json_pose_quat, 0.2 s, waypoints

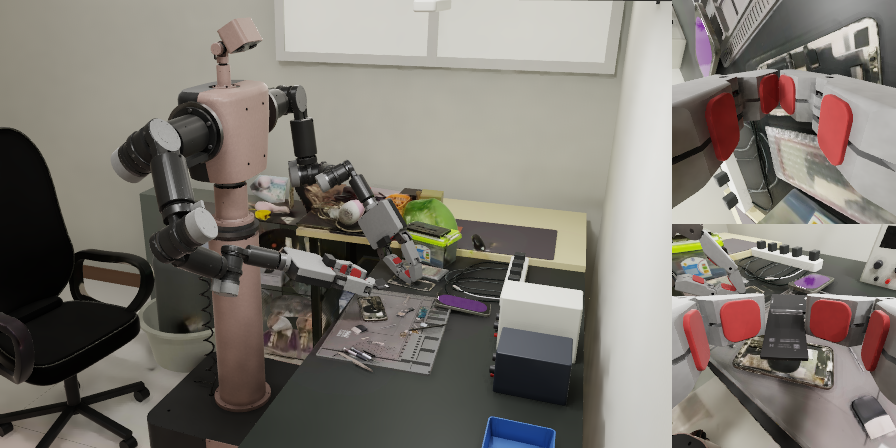R 478 -81 89, 71 60 -36, 63 -77 -4, 4. L 552 129 10, 62 -29 -73, -64 34 -68, 13. Camera 945 -1681 868, -32 88 -34, 94 34 0
{"right": {"position": [0.478, -0.081, 0.089], "rotation": [0.205, -0.779, -0.267, -0.529], "gripper": 0.004}, "left": {"position": [0.552, 0.129, 0.010], "rotation": [0.202, -0.484, 0.794, -0.308], "gripper": 0.013}}

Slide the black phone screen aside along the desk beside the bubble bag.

{"right": {"position": [0.480, -0.083, 0.124], "rotation": [0.225, -0.764, -0.294, -0.528], "gripper": 0.000}, "left": {"position": [0.522, 0.127, 0.008], "rotation": [0.200, -0.485, 0.795, -0.305], "gripper": 0.012}}
